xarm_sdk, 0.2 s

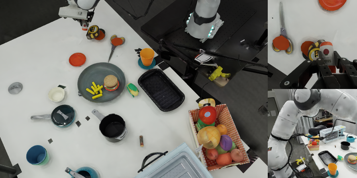R 489 -427 154, -9 -5 -99, 58 -82 -1, 29. Camera 957 402 1023, -36 -35 -86, -70 71 0
arm.set_servo_cartesian([488.9, -427.4, 154.4, -179.2, 5.8, 35.3])
arm.set_gripper_position(279)

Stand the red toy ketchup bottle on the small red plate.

arm.set_servo_cartesian([548.0, -404.4, 149.7, -179.8, 22.7, 46.1])
arm.set_gripper_position(4)
